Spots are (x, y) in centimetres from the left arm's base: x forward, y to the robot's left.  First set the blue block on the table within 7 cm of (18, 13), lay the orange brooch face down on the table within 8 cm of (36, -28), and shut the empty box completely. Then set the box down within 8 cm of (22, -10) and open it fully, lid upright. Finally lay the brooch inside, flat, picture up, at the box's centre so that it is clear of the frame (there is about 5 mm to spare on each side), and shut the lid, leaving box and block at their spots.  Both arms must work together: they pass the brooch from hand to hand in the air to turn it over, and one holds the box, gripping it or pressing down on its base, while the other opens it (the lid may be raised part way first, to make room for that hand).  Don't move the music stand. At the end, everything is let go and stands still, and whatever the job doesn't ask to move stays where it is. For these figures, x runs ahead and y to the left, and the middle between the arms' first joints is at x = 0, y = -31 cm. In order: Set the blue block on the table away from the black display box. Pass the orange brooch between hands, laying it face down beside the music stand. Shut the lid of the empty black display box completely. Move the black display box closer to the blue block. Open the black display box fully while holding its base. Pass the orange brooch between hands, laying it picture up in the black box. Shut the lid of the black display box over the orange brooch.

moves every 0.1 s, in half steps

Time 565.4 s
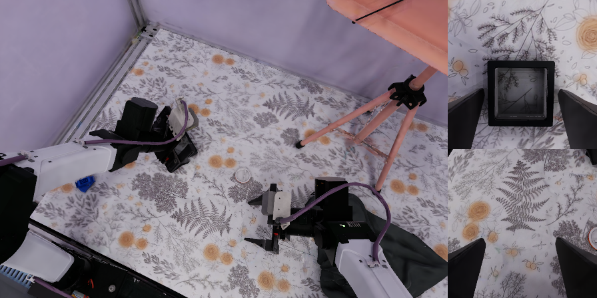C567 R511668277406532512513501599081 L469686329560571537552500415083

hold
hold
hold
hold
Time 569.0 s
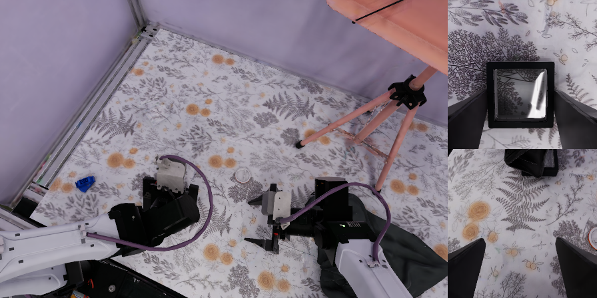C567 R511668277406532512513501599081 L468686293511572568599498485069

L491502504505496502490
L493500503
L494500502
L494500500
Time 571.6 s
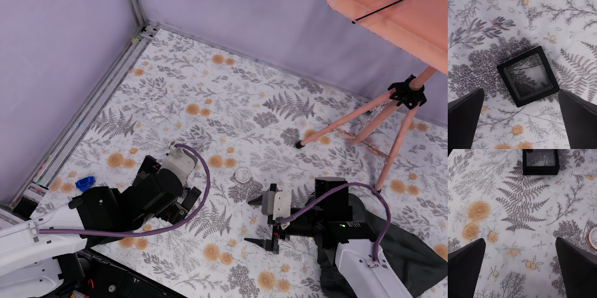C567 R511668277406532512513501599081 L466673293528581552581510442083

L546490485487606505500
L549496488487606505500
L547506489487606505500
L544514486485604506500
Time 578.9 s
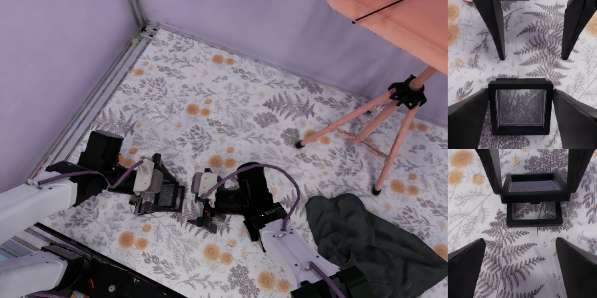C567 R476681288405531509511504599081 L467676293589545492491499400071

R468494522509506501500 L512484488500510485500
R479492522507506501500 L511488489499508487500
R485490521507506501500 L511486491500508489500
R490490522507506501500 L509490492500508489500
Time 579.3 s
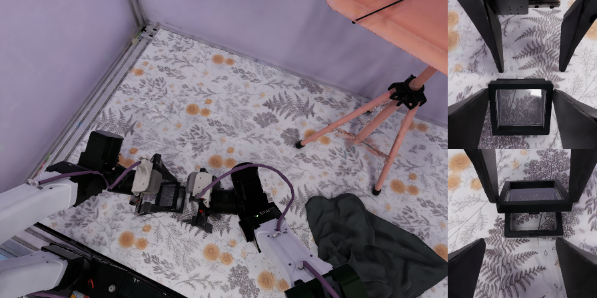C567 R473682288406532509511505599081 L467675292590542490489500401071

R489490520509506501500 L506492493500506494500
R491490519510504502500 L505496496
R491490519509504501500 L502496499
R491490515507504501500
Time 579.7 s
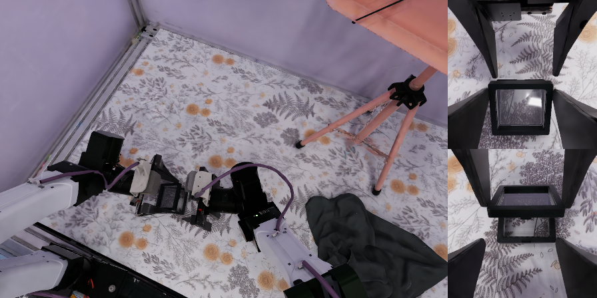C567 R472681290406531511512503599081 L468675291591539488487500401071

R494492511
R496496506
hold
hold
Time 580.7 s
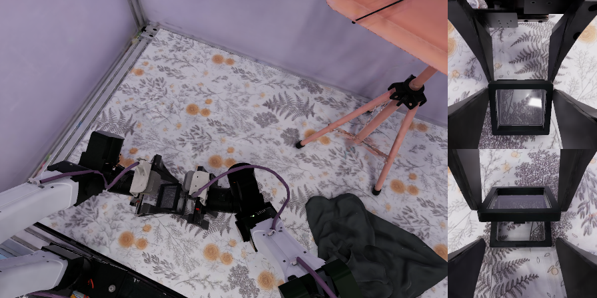C567 R471684291406531513514502599081 L468675291591539487487499401071

R489518500
R493504503
hold
hold
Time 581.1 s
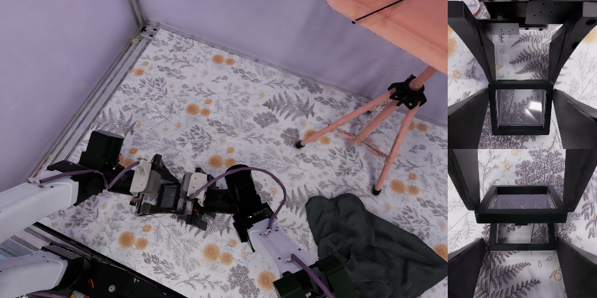C567 R470685291406531513514501599081 L468674291591539487487499401071

hold
R500500500498500501477
R500500500498500501477
R499500498498500501482
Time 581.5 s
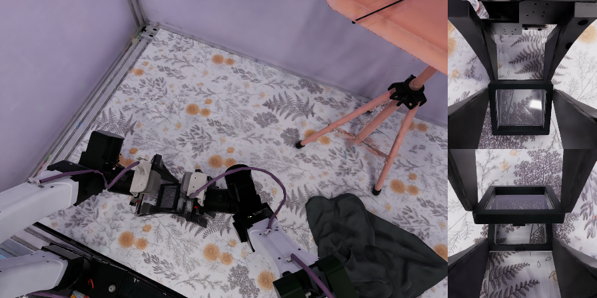C567 R470685291406531513514501599070 L468674291591539487487499401071

R499500498498498501488
R501500497498500501488
R501500497498500501488
L492492506
L482486510
L473480509
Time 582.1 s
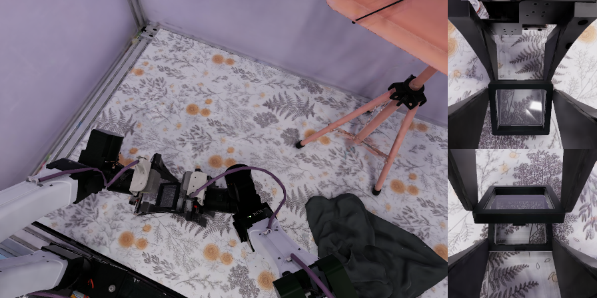C567 R469685292406530513514501599070 L468674292591539487486499401071

R502504495 L464480507
R503510492 L457484505
R505510491 L450488506
R505510491 L448494507
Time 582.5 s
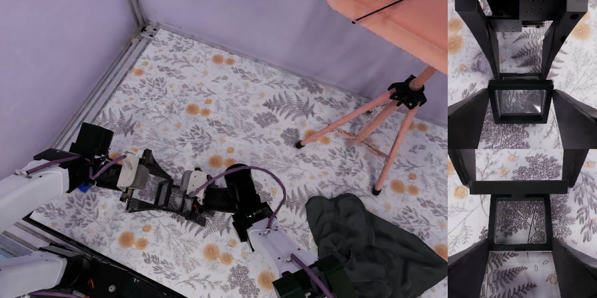C567 R469684292405529514514500599070 L463670293592537487486499401071

R505510491 L448502505
R505510491 L452508505
R505510491 L456512503
R504508494 L467512503
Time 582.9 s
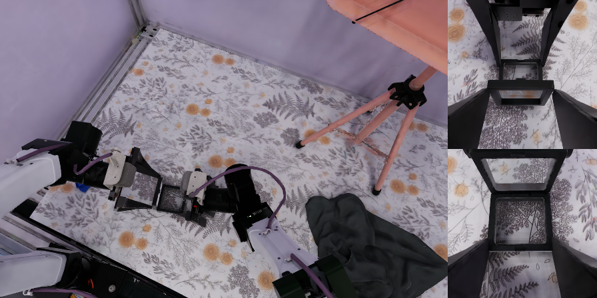C567 R469685292406530513514501599070 L457669293592537487487499401071

R502506495 L477510503
R503504497 L487508501
R503504497 L492508501
R501502497 L493508503
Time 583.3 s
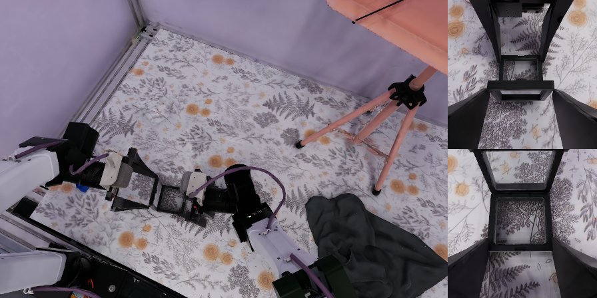C567 R469685291406530513514501599070 L456669293592537487487499401071

R500502496 L493508503
R500502496 L493508503
R500502496 L493506505
L496504506
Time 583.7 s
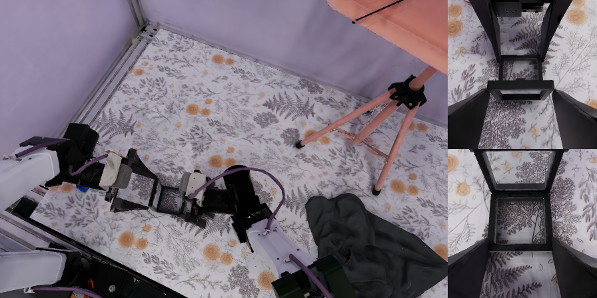C567 R469685291406531513514501599070 L455670292592537487486499401071

L496502506
L496502506
L496502506
L496502506
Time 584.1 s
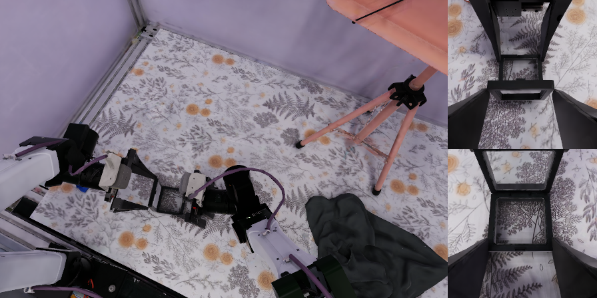C567 R469685291406530513514501599070 L455670292592537487486499401071

L499502507
L498502505
L499502507
L498502505
L498502505
L498502505
L500500504
L500500504
L500500504
L500500504
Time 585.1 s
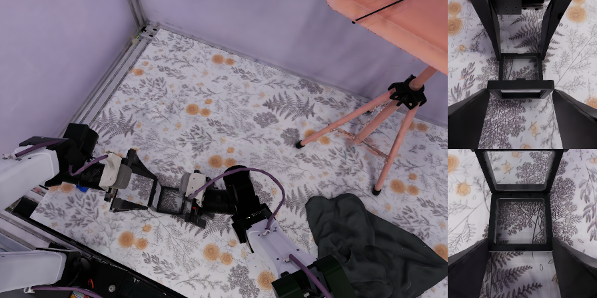C567 R469685291406530513514501599070 L455670292591538487486499401071

L500500504502498499514
L500500504502498499506
L502498504
L511494485494502496500
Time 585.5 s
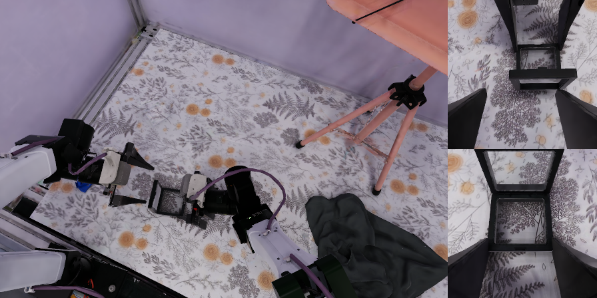C567 R469685290405530511512501599070 L453671298591542492489506401077

R500500506 L515494468484504494500
R500500506 L512496467482504494500
R501500508 L510496467484504494500
R500500506499502498515 L512496471487502495507
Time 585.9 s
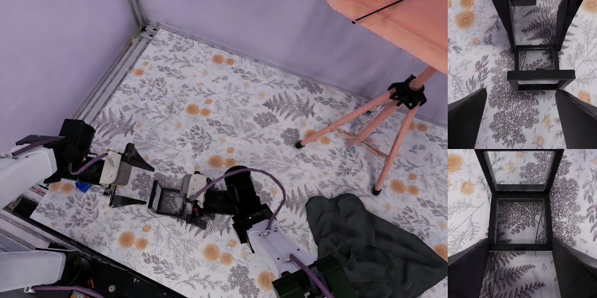C567 R469685290405530511512501599071 L453671297591542491488504401078

R500500506499502498515 L510496476489502494507
R500500506499502498513 L506496484491500495506
R500500511 L505494491496500495500
R501498513503506497500 L503496497
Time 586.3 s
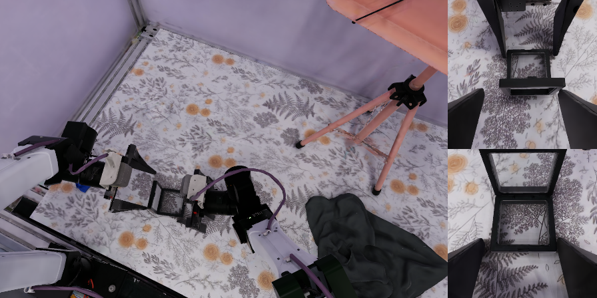C567 R469685289405529509510502599083 L454671294591539488487500401083

R499498513
R501498513
R517480515504504498500 L487496501502500506500
R535464516 L477492501502500510500
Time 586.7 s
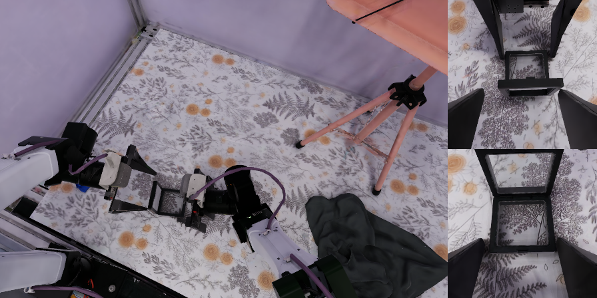C567 R469685289405530510511503599083 L454670293591539488487499401083

R564434508504502498496 L468482502504500520500
R591404505 L465472510511500530500
R610376493509498505485 L467466518515500541500
R609356476515492509488 L471466519514500548500
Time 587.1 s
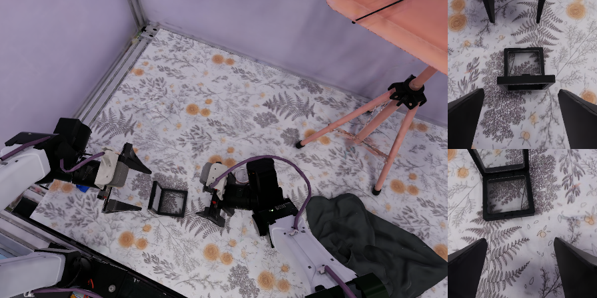C567 R485677293408536517521507598073 L452665293588546489487501401083

R590366460513490516485 L488474518507492547500
R573386452509490520493 L503482518502484545500
R559412454499498529491 L522494526501470532500
R550424459496504536500 L535496542503458523500
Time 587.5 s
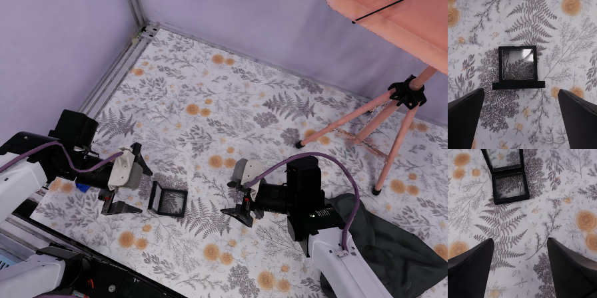C567 R499664289408533522526509596061 L455661291580558489489497401083

R541426468495514544500 L548498558507448510500
R531416480499520548500 L557504563507442506500
R522406491505524552500 L572500574509434501500
R521398498508528555500 L583492584512428497500
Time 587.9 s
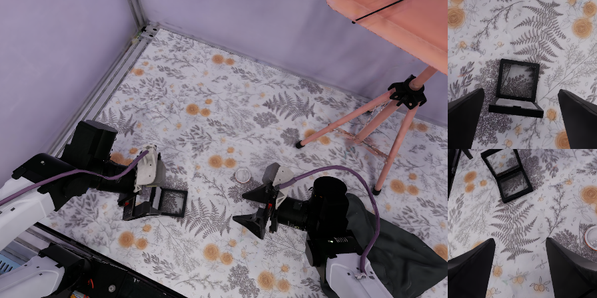C567 R506662285409522534540529587059 L465663290579562500506492401083

R528392499507536558500 L595482592514420492500
R537388500504544561500 L600474599517414489500
R545382498501554565500 L603478604518412486500
R551376498503560568500 L603484606518410486500
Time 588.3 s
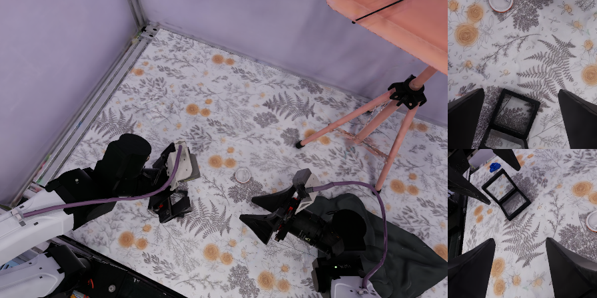C567 R512658284417508555551552569059 L480665293575563519531492405083

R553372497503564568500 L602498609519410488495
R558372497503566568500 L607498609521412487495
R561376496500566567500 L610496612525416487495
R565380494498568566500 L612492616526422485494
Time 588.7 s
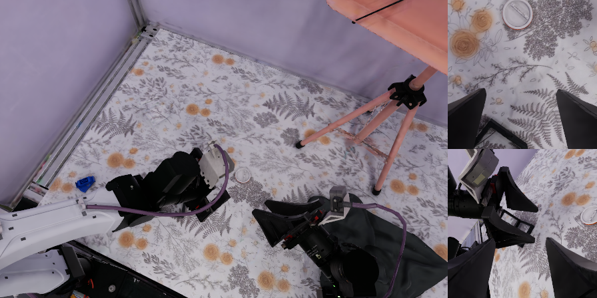C567 R520649284441498581553574541059 L493676297561569537557494418078

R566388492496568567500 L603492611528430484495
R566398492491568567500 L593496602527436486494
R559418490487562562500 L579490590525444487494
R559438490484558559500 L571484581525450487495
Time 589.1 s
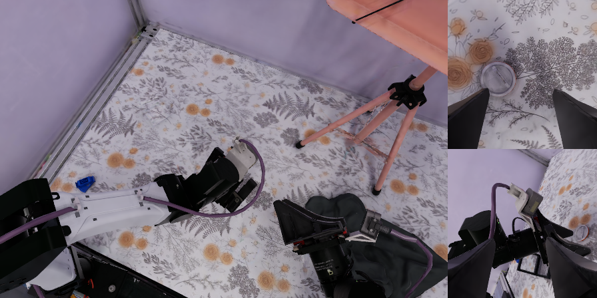C567 R528638283469492595542588521059 L504683303551571549571497430072

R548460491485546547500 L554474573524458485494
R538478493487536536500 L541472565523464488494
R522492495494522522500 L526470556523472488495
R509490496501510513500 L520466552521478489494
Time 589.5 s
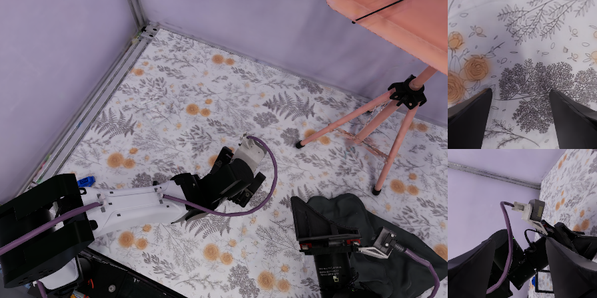C567 R535636283493500600527596501059 L509685307546569556578498438064

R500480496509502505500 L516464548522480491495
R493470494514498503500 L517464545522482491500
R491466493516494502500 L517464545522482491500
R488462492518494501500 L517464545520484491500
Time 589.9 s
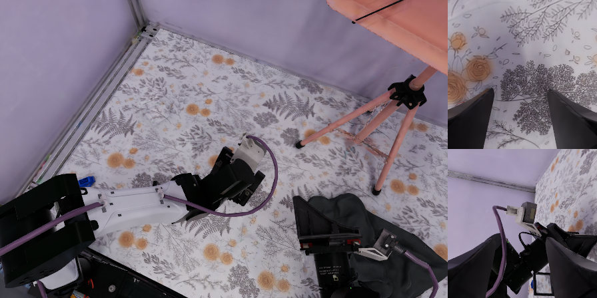C567 R537637283496503600525597498059 L510685308545568558580499440060

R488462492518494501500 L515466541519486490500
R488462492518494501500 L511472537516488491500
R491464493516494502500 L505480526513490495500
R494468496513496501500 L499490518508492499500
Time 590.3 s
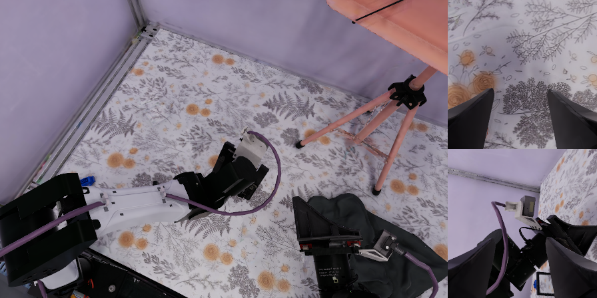C567 R536635283495499600525597502059 L512681312545562564582499443060

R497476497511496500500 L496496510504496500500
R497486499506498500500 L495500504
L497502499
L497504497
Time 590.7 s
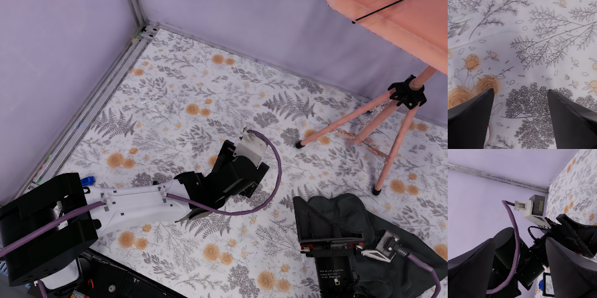C567 R535632282494494600524597507059 L512680313544561566583500445060

R501506502 L497504497
R501508502 L497504497
R501508502 L497504497
R501508502 L497504497
R501506502 L497504497
R501506502 L497504497
R501506502 L498504496
R501506502 L498504496
R501506502 L472504495498494501500
R501506502 L442506492498486501500
R501506502 L407506490498478501500
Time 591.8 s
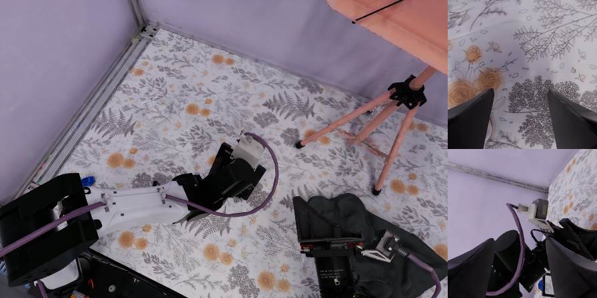C567 R535632282494494600525597507059 L508684311541564565584502445060

R501506502 L388490493501470497500
R501504502 L405468506505470491500
R502502499 L423464513507472491500
L452474514506478493500
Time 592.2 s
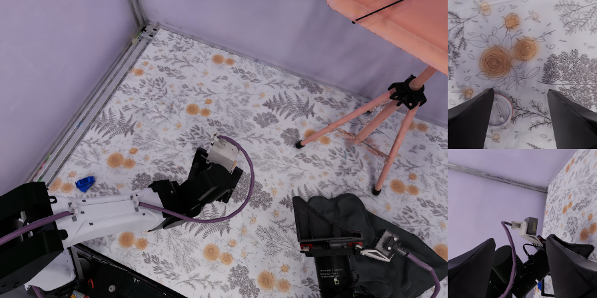C567 R535632283494495600525597507059 L495682309535563569589501454060

L470486511505486496500
L480490509503490497500
L482492508503492497500
L484490509503492497500
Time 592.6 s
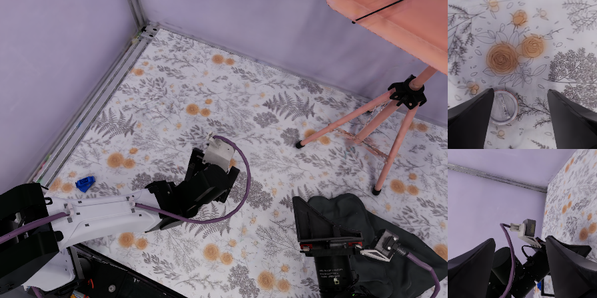C567 R535632283494495600525597506059 L494683309534563570590501456060

L487486510503492497500
L491484508505492496500
L494486507503494497500
L497494503
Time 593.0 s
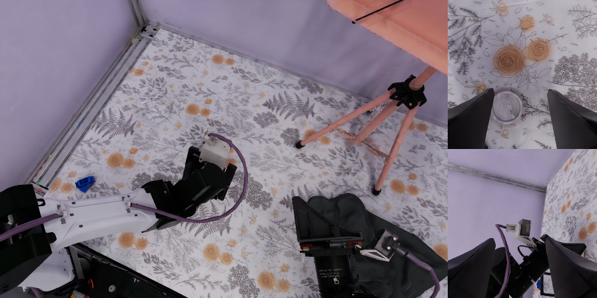C567 R535633283494496600525597506059 L492681310533561572591500459060

hold
L497504499
L499504498
L499504498
L499504498
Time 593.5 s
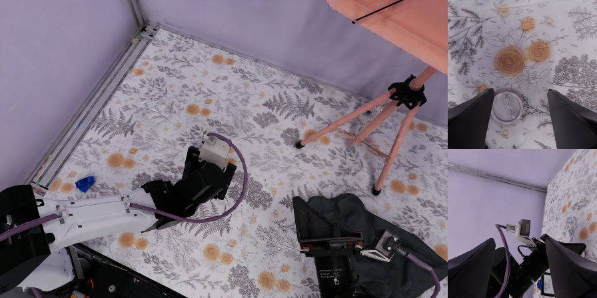C567 R535632282494495600525597506059 L492680311532561572591500459060

L499504498
L499504498
L499504498
L499504498
L499504498
L484504494
L470504486
L463504483
L465494484
